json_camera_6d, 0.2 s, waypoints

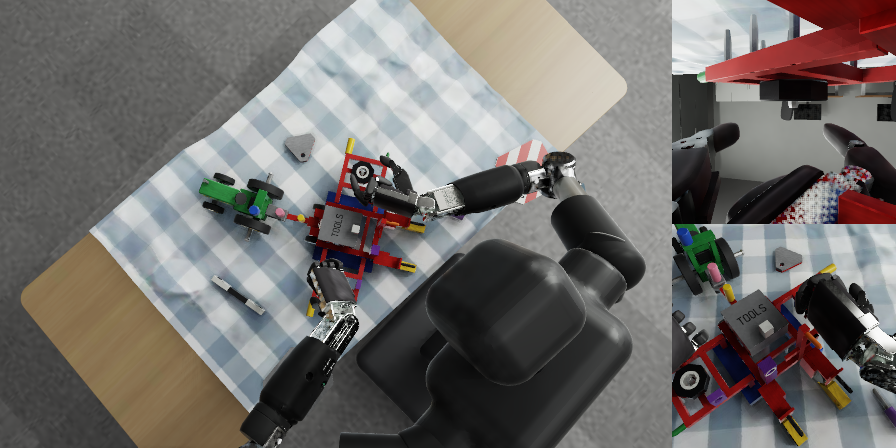R 67 -114 1021, -50 -76 41, -85 52 -6, 63, tips 15 5 146, -2 91 141, -2 40 81, -17 39 79, -33 39 78. L -33 120 996, -30 3 95, 23 -97 10, 64, tips 8 8 147, 22 94 138, 14 40 79, 28 40 75, 44 41 72. Camera 1104, 0 -10 -99
{"right": {"position": [0.067, -0.114, 1.021], "rotation": [0.173, 0.381, 0.908, -0.849, 0.525, -0.058], "gripper": 0.063, "thumb": [0.015, 0.005, 0.146], "index": [-0.002, 0.091, 0.141], "middle": [-0.002, 0.040, 0.081], "ring": [-0.017, 0.039, 0.079], "little": [-0.033, 0.039, 0.078]}, "left": {"position": [-0.033, 0.120, 0.996], "rotation": [-0.928, -0.248, -0.279, 0.228, -0.968, 0.101], "gripper": 0.064, "thumb": [0.008, 0.008, 0.147], "index": [0.022, 0.094, 0.138], "middle": [0.014, 0.040, 0.079], "ring": [0.028, 0.040, 0.075], "little": [0.044, 0.041, 0.072]}}

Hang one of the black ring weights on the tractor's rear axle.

{"right": {"position": [0.066, -0.114, 1.022], "rotation": [0.174, 0.382, 0.908, -0.850, 0.524, -0.057], "gripper": 0.060, "thumb": [0.015, 0.005, 0.146], "index": [-0.002, 0.091, 0.141], "middle": [-0.002, 0.040, 0.081], "ring": [-0.017, 0.039, 0.079], "little": [-0.033, 0.039, 0.078]}, "left": {"position": [-0.033, 0.120, 0.996], "rotation": [-0.928, -0.248, -0.280, 0.228, -0.968, 0.101], "gripper": 0.062, "thumb": [0.008, 0.009, 0.147], "index": [0.022, 0.094, 0.138], "middle": [0.014, 0.040, 0.079], "ring": [0.028, 0.040, 0.075], "little": [0.044, 0.041, 0.072]}}
